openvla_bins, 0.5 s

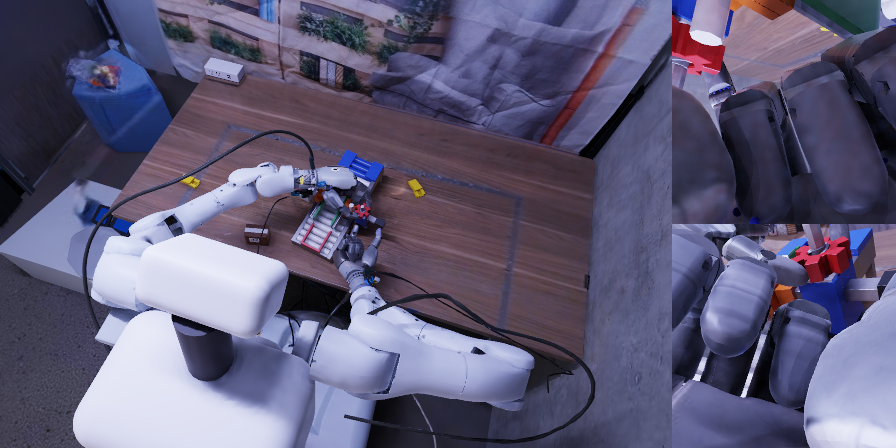R 85 15 1275, 30 -93 22, 77 11 -63, 65, tips -59 -126 242, -54 -205 242, -19 -136 143, 4 -133 146, 21 -137 140. L 73 -39 1308, 44 69 58, 73 -65 22, 34, tips -82 144 216, -83 190 217, -35 142 113, -14 142 110, 7 145 107. Camera 1221, 0 -51 -86

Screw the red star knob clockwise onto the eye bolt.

128 128 128 128 128 128 178 128 128 128 128 128 128 128 128 128 128 128 128 128 128 128 128 129 128 128 127 128 152 124 120 129 125 135 128 128 128 128 128 128 128 128 128 128
